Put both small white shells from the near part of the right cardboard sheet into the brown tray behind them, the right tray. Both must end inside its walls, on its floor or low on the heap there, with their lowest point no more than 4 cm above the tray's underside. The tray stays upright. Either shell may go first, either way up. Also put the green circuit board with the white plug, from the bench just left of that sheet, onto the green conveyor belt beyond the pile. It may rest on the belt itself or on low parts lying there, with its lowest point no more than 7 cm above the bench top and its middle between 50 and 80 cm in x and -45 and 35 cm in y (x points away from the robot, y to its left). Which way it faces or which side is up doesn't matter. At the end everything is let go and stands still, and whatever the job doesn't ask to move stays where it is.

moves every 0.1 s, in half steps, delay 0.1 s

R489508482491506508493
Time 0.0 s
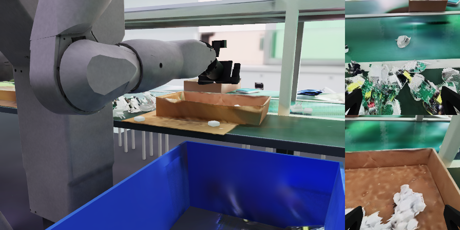C511 R547518497550538578585497448089e458504366 L436514566544534583588502453089e363505424

R480510466481510516493 L499496504
R469508458477514521487 L499496504
R468508456477514521492 L499496504
R470508456477514521488e477492498 L498496503
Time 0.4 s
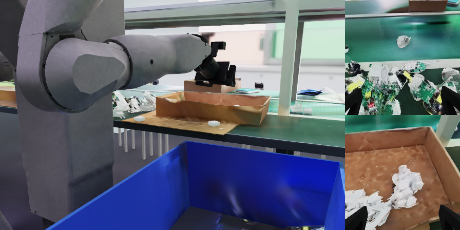C511 R542522490550556567581499441073e452503366 L436514566544534583588502453089e363505424

R472508457477514521493e484494498 L498496503
R472510460479512519487 L498496503
R475510459479512519492
R480520470483512517491
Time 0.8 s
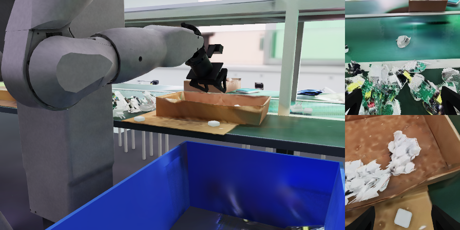C511 R535526482546572552574501432057e451502364 L436514566544534583588502453089e363505424

R486528472482506514500e645496421
R497530470480504510500e621496437
R501532481485502507500e594496457
R504526495494498501500e565496473
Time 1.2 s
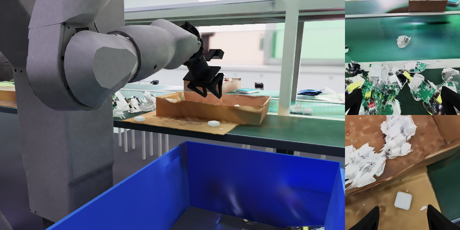C511 R533530478543578545571502430053e461502358 L436514566544534583588502453089e363505424

R512516501
R512508504
R510508507
R510508507e540498490
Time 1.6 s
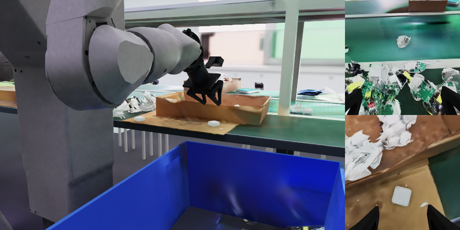C511 R533535477542580544571501430053e468501354 L436514566544534583588502453089e363505424

R509508504e547496487
R513504502
R515496503
R509492504
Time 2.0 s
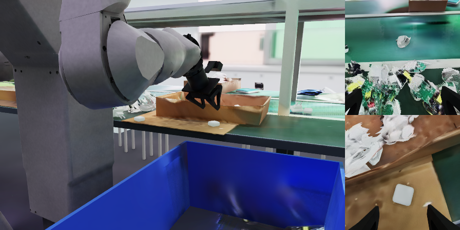C511 R532538477541580544572501431053e473500352 L436514566544534583588502453089e363505424

R509490504
R509492504
R509492504
R506492505
R503494502
R502498501
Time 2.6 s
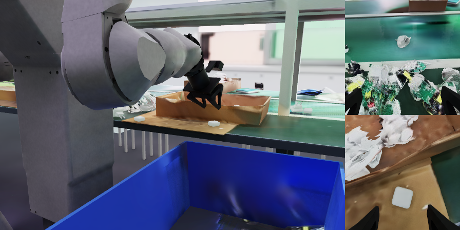C511 R533537478542579544572501430053e473500353 L436514566544534583588502453089e363505424

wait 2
R504520505500504500500
R506540509500510500500
R507554510497508500500
R502554511
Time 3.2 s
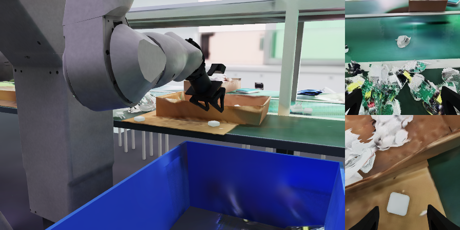C511 R535541479545579542569500428053e473501354 L436514566544534583588502453089e363505424

R506542509
R505536506
R505524504
R503518502
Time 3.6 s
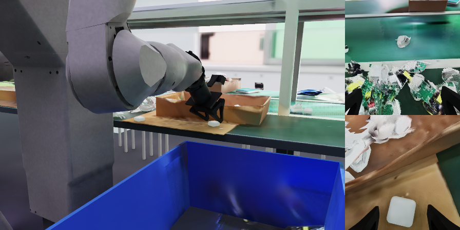C511 R536549480544579541568500427053e473502357 L436514566544534583588502453089e363505424

R499508502500500500466
R499504502500500500466
R497502500500500500479e511498495
R498502499500500500488e511498495
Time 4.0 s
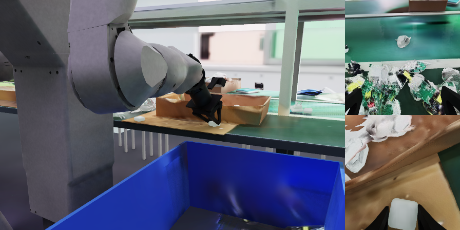C511 R536550481545579542568500427031e474503357 L436514566544534583588502453089e363505424

R501502498500500500488
R500502500500500500488
R498478499
R498454499
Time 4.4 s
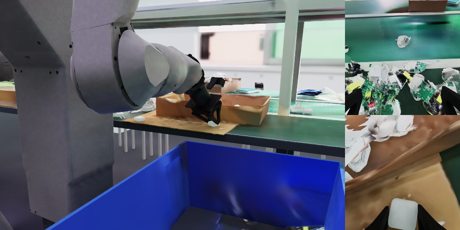C511 R535550481545579541568500427031e474503357 L436514566544534583588502453089e363505424

R500416500
R499394502
R494428505
R494472505
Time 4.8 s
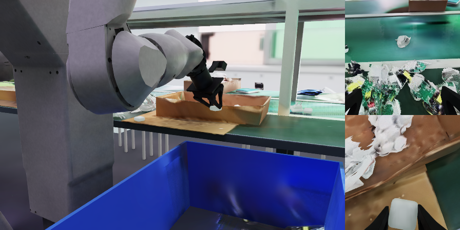C511 R536535480546579541568499427031e473503357 L436514566544534583588502453089e363505424

hold
hold
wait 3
R501474506499492502490
R502450511498484503490
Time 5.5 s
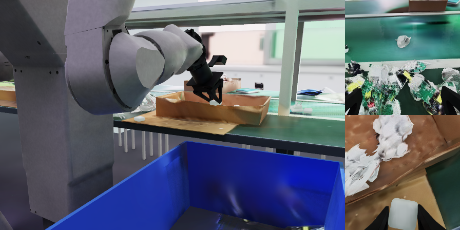C511 R536533481544579542569500427031e474503358 L436514566544534583588502453089e363505424

R509458539499480502490
R522478561498480496490
R525502571496480495490
R521508573497480498490
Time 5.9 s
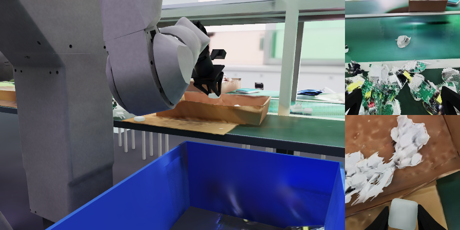C511 R536529490536581546578501437031e491504362 L436514566544534583588502453089e363505424

R522506571497482498490
R522506571498482499490
R525504571497482498490
R523508569497482498490e604482554
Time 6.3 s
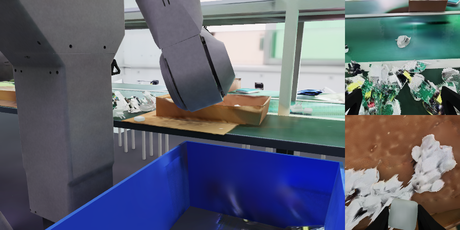C511 R538532504529583549585501448031e509504372 L436514566544534583588502453089e363505424

R525506571497482498490
R532502571500484497490
R528504573498484499490e585474563
R521506573498484499490e590468564
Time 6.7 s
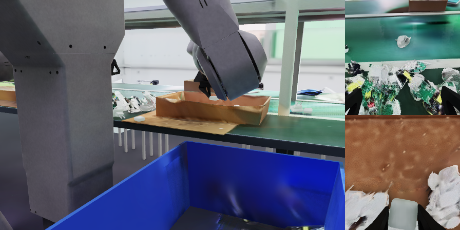C511 R540535517522584550591501459031e524501383 L436514566544534583588502453089e363505424

R526506573498484499490e587464567
R536502576498484496490
R531496552500490497490
R526504542500494497490e556468539
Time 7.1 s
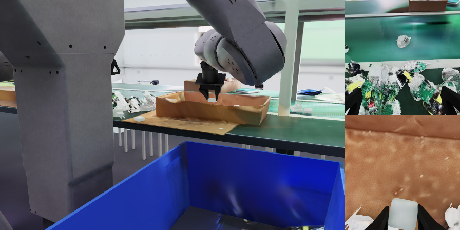C511 R541538528516585551595502468031e536497392 L436514566544534583588502453089e363505424

R516514536501494498490e558462533
R513530529497492500490
R526504522
R521502513e537472514
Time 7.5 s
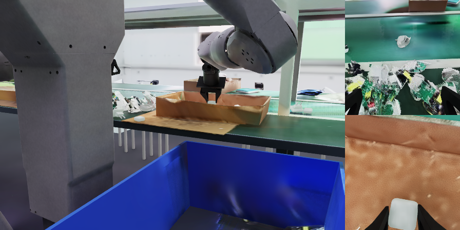C511 R542542534512585550596502473031e544493399 L436514566544534583588502453089e363505424

R508514506e539468511
R512514504
R527504507
R512512504e524478508
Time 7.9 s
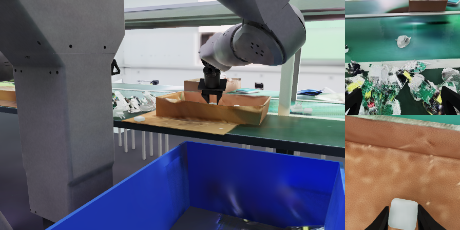C511 R544544536514585551596501472031e549489402 L436514566544534583588502453089e363505424

R505514504e529474511
R510510503
R521498508
R515498503
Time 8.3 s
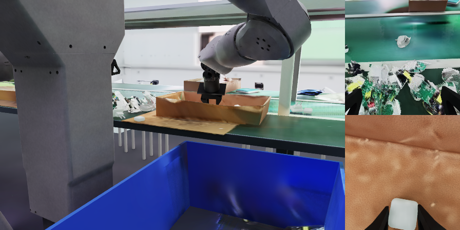C511 R542548536513585551596502473031e551487403 L436514566544534583588502453089e363505424

R506500499e512488504
Re512488504
R507498500
R510494503
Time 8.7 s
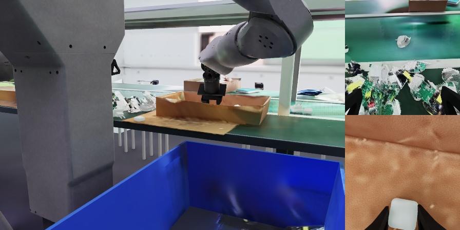C511 R542549536513585550596501473031e552485403 L436514566544534583588502453089e363505424

R509494502
hold
hold
hold
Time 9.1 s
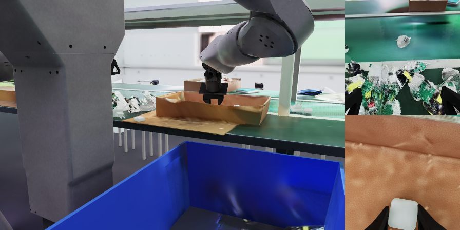C511 R544548536514585551596501473031e553485403 L436514566544534583588502453089e363505424

hold
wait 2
R500500500500500500520
R500500500500500500520
R500500500500500500516
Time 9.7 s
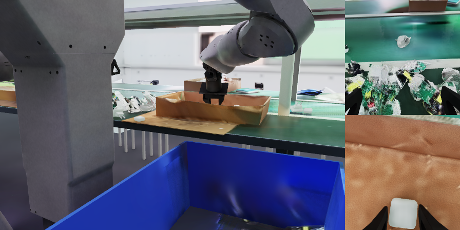C511 R544548537514585551596501472041e553485403 L436514566544534583588502453089e363505424

hold
hold
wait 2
R497472498
R495444496
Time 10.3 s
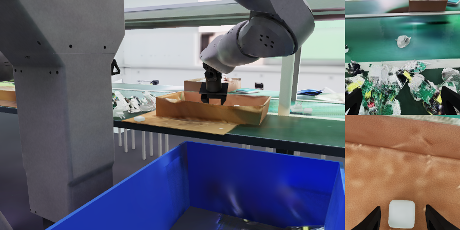C511 R544548536514585551596501472049e553485403 L436514566544534583588502453089e363505424

R473440485500488500500
R456454475503478500500e540458480
R441476462502474501500e543452472
R446480458503476500500
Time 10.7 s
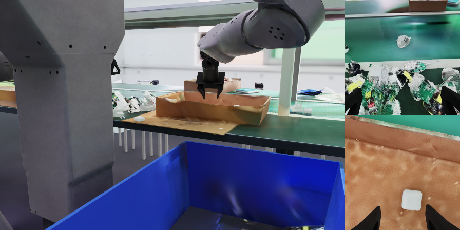C511 R538538534509584553598501482049e557480400 L436514566544534583588502453089e363505424

R450472466504476498500
R441482462503474500500
R435488457502474501500e525464479
R439484458503474500500e527462483
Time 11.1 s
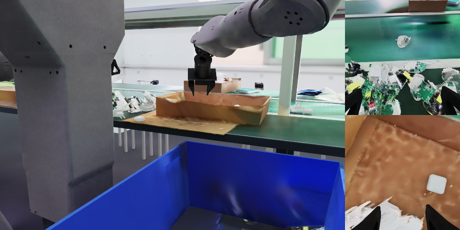C511 R524534525498583555600502501049e563473395 L436514566544534583588502453089e363505424

R442482460503474500505
R453470473507476498505
R443478466503476500500
R435486457502474501500
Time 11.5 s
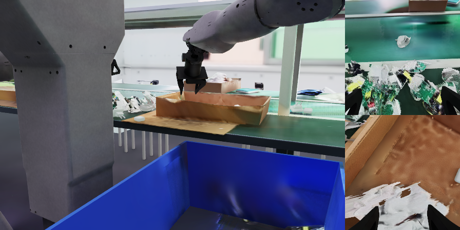C511 R515531519490582556599502516053e566468392 L436514566544534583588502453089e363505424

R435488460503474500500e515476493
R438490459503476500500e515476496
R440490463502474501500
R446482473506474499500
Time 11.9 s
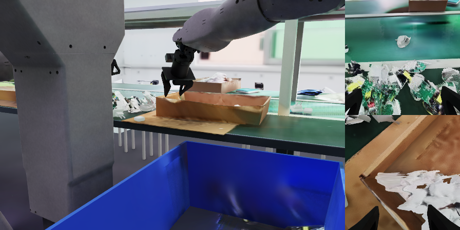C511 R500531509478582553594503534053e568465390 L436514566544534583588502453089e363505424

R443492466504476501500
R434496459503476502500
R435494460503476500500
R435492460502474501500
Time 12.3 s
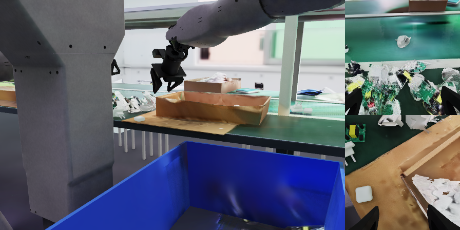C511 R490528504470580552587501549053e569463390 L436514566544534583588502453089e363505424

R459492478502482501500
R466500485503486500505
R467506488504484498505
R460510483502484501500e505498521
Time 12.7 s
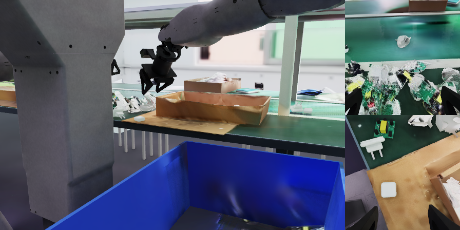C511 R482528498463579549580500560056e569463390 L436514566544534583588502453089e363505424

R470516493500490503500e502502521
R487514511
R495514516
R494518505
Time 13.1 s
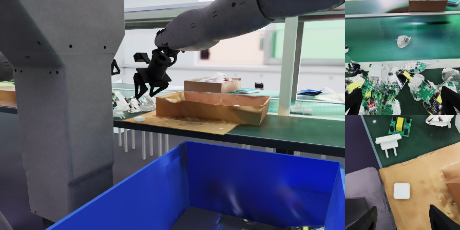C511 R477531496460579546576501565057e569463392 L436514566544534583588502453089e363505424

R492516504
R490516503
R492516504
R492516504
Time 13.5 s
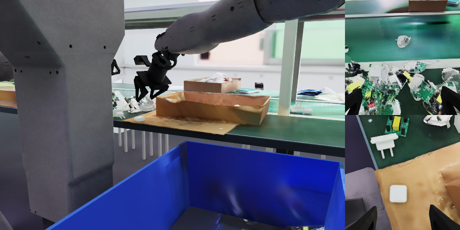C511 R477534497460579547576500565057e569464393 L436514566544534583588502453089e363505424

R493510502
R493506500e503498510
R494502498e503498510
R496500499
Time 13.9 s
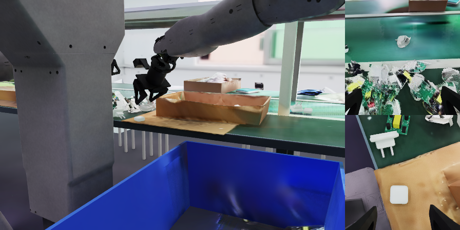C511 R476536496460579546576501565057e568465394 L436514566544534583588502453089e363505424

R500494510
R498498506
R496502499
hold
